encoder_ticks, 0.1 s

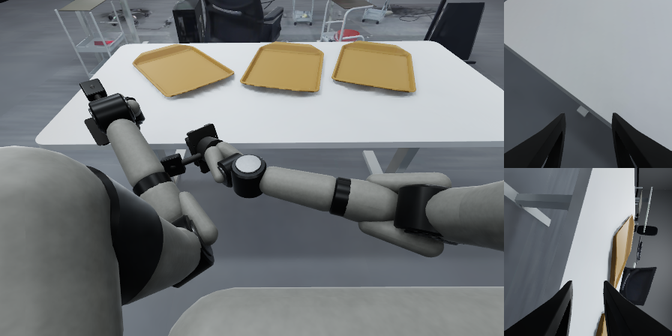R joints -33 4 -68 -90 -55 33 -21, 555 216 71, 72 57 -41, 33 24 91, 25. L joints -14 -11 34 -106 -14 64 3, 605 439 78, 62 48 -62, 61 -79 0, 39. Torso joints 480. Base. Camera 65 61 490, 69 1 -72, 0 -100 -1
1674,2096,1273,1025,1428,2421,1813,25,1887,1923,2437,837,1892,2777,2078,39,480,0,0,2048

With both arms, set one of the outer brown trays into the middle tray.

1674,2096,1273,1025,1428,2421,1813,26,1887,1923,2437,837,1892,2777,2078,40,480,11,-1,2048
